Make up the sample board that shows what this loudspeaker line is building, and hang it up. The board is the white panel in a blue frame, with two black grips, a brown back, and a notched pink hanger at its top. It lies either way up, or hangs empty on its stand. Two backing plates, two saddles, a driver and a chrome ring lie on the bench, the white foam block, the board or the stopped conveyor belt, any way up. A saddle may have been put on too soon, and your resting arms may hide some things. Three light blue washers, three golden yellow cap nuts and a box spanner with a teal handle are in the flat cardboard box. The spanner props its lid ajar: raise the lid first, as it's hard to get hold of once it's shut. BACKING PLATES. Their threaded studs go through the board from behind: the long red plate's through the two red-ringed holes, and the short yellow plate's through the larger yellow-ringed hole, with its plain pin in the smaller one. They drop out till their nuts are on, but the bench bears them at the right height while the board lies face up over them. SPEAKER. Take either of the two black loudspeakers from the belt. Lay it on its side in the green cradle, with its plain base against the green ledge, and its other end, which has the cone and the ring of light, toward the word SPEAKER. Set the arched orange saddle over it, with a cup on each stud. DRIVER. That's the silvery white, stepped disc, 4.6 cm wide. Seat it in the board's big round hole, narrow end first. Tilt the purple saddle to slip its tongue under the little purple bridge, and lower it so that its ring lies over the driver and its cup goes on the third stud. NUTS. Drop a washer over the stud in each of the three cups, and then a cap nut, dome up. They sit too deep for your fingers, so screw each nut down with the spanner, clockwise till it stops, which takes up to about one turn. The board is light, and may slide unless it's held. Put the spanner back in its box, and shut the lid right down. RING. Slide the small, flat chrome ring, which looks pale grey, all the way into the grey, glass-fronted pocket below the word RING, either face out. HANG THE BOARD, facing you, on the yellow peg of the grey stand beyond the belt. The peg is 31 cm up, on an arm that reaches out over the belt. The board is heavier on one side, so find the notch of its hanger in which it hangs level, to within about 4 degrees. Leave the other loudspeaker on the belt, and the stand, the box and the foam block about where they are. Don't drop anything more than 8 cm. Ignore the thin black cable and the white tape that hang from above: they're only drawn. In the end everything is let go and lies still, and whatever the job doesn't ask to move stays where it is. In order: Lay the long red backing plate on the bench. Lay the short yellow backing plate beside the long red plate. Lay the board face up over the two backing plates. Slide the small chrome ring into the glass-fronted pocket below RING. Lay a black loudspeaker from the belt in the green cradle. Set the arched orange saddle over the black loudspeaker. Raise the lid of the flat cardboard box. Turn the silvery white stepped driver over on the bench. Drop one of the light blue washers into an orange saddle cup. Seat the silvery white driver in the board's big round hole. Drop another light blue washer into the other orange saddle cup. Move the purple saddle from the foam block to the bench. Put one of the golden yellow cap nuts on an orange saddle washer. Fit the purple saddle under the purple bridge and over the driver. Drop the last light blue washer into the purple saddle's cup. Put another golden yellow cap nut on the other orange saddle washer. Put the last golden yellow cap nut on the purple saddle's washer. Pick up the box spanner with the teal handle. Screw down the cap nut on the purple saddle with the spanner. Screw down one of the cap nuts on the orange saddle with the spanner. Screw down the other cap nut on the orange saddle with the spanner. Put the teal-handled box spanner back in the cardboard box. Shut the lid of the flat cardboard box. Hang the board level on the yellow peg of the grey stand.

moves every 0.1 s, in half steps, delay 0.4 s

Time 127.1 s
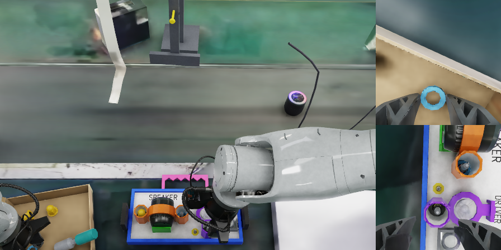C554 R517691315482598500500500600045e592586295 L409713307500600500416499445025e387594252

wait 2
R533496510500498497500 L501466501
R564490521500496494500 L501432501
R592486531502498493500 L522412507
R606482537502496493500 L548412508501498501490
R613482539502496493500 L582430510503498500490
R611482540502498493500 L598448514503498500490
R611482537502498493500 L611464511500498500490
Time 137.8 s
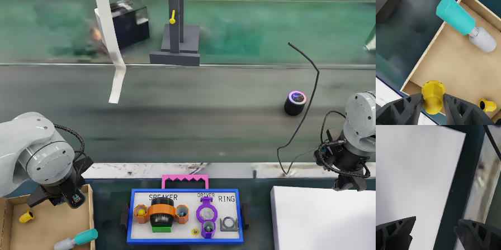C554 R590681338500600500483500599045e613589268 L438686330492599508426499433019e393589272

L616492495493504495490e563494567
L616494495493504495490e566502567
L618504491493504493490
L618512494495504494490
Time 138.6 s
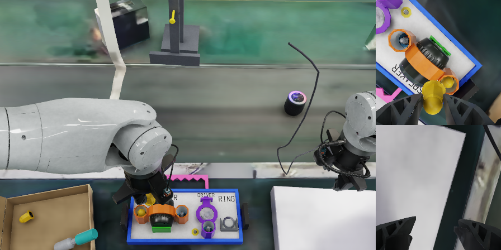C554 R590681338500600500483500599045e613589268 L484683327500600499424499435019e419582298

L506534497
L500512497e500514508
Le496508504
hold
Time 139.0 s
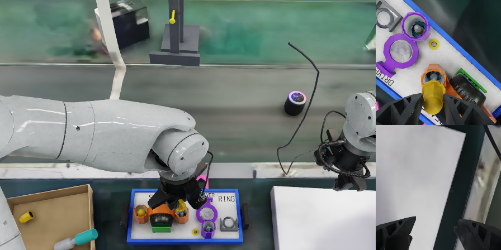C554 R590681338500600500483500599045e613589268 L499691326503600496423500437019e431586307

hold
hold
L501502499500500500507
L503502497
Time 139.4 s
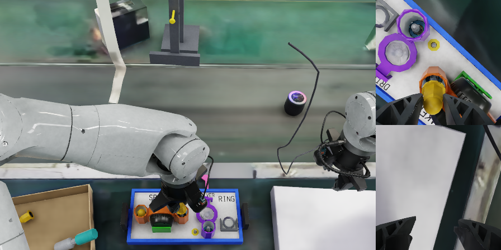C554 R590681338500600500483500599045e613589268 L499693326503600496423499437019e432588309

L503504497
L501506499
L500508500
L499508501
L499508501
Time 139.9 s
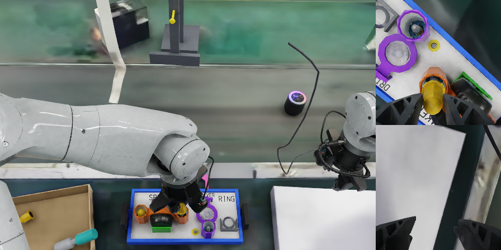C554 R590681338500600500483500599045e613589268 L500694326503600496423499437019e432589309

L497508500
L497508500504500504500
L499508499508500506500
L500508494513502512500
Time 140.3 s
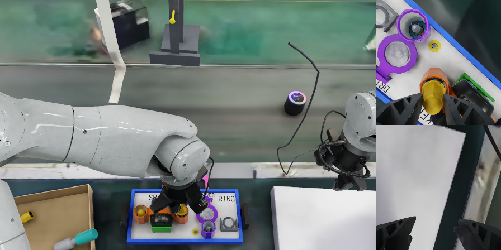C554 R590681338500600500483500599045e613589268 L500695326503600496423499437019e432589309

L502506493516502515500
L502502493511502509500
L502500496
hold
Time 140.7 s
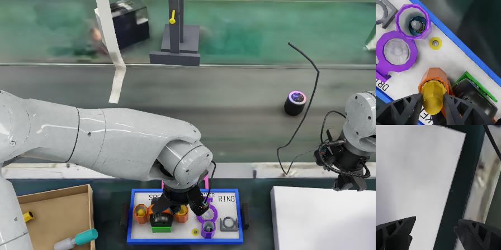C554 R590681338500600500483500599045e613589268 L500696326500600500423500436019e434589310

hold
hold
L500494500493502495500
L500486500489502491500
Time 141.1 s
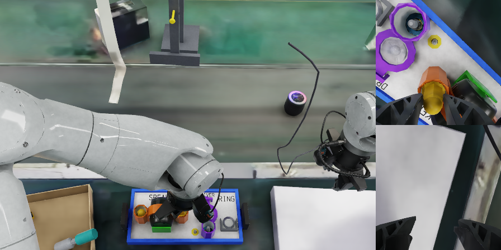C554 R590681338500600500483500599045e613589268 L500697326494600506423500436019e438587310

L498482504487498488500
L498482504485498489500
L498488504492498494500
L500496503
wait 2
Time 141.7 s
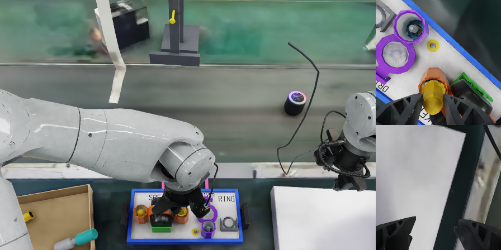C554 R590681338500600500483500599045e613589268 L500694325500600498422499437019e434588309

L500502500497500497500
L500506500493502495500
L500506500
hold
hold
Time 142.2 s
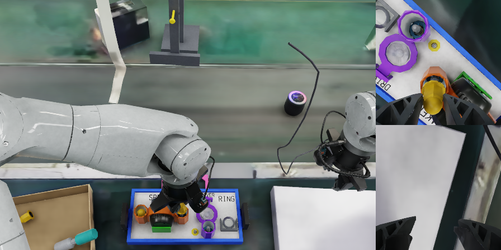C554 R590681338500600500483500599045e613589268 L500693326502600496422499437019e432588309

hold
hold
L499504501
L500506500
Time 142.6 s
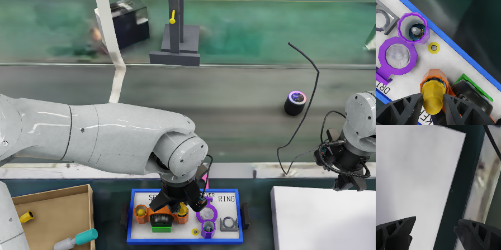C554 R590681338500600500483500599045e613589268 L500694325504600493422499437019e431589309

L500506500
L499506501
L499506501
L499506501
L500508503
L501508501505500503500
L500508500509500508500
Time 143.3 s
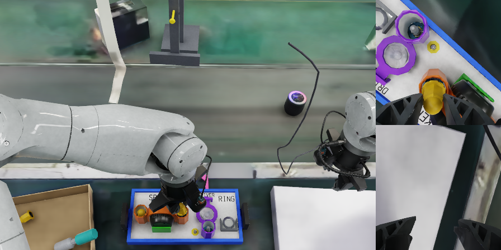C554 R590681338500600500483500599045e613589268 L500695326504600493422499437019e431590310

L500506494513502512500
L503504495518502514500
L503502495511502509500
L502500496
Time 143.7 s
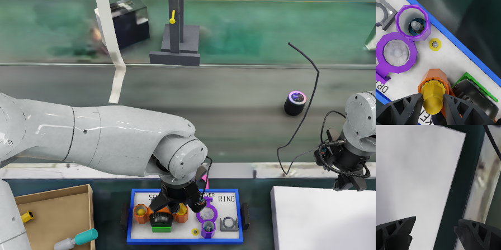C554 R590681338500600500483500599045e613589268 L500696326503600495422499437019e432590310

hold
hold
L500500500501500501514
L500500500500500500510
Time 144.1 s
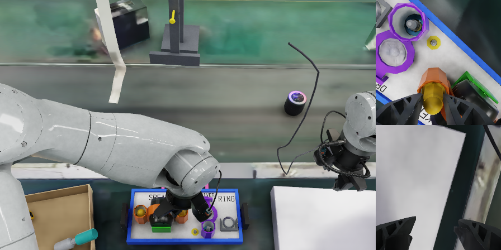C554 R590681338500600500483500599045e613589268 L500697326496600504422499437019e437588310

L500500497500500500505
hold
hold
hold
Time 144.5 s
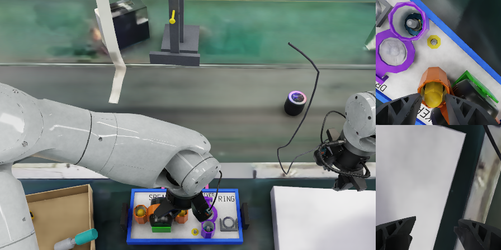C554 R590681338500600500483500599045e613589268 L500697326495600504422499437026e438588310

L501478499
L501454499
L504442502
L503442500
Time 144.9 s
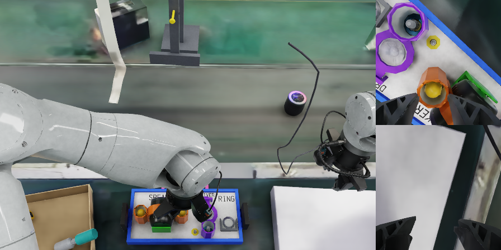C554 R590681338500600500483500599045e613589268 L500697326495600504422499437029e437588310

L501466501
L501488501
hold
hold
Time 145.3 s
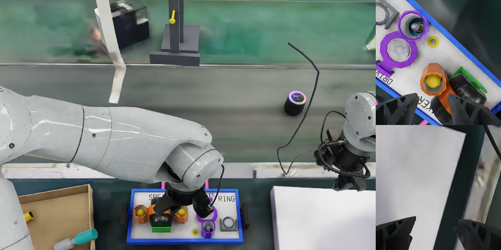C554 R590681338500600500483500599045e613589268 L500689325495600504422498437029e436584308

L465504499500486497500
L431508500500472494500
L398514500502460493500
L385516498502456493500
L378516496499454493500
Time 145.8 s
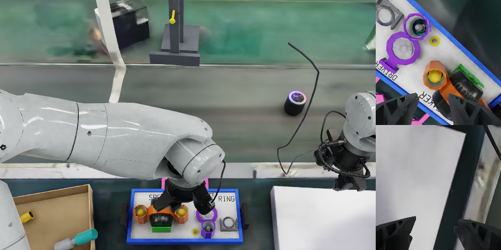C554 R590681338500600500483500599045e613589268 L499686325496600504423500436029e433583305

L380516497499454493500
L383516498500454492500
L383516498500452492500e398560404
L381516496498452491500e408572397
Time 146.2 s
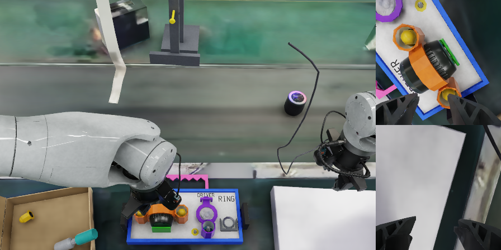C554 R590681338500600500483500599045e613589268 L479688326500600505444504417029e414586297

L386516495496452490500
L384516499499452490500
L384514502499452490500
L385514501498452489500
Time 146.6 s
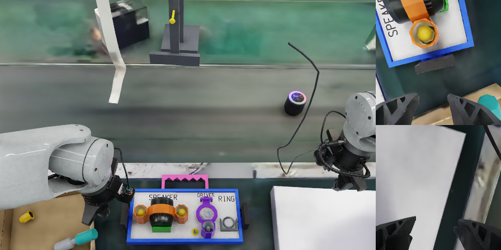C554 R590681338500600500483500599045e613589268 L455691326504600506474507404029e394596279

L389514505498452486500
L389516505498446483500e511620428
L379516503496446487500
L390514499495458491500
